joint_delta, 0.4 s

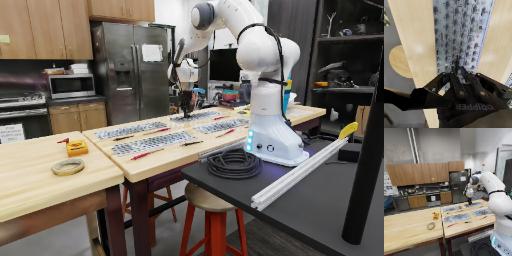R joints -6 46 -12 -96 15 140 -110, 641 -185 16, -1 1 -100, -100 9 1, 26. Camera -413 720 358, 71 -64 -29, -67 -74 -1

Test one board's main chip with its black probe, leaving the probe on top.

R499493502495505500501501
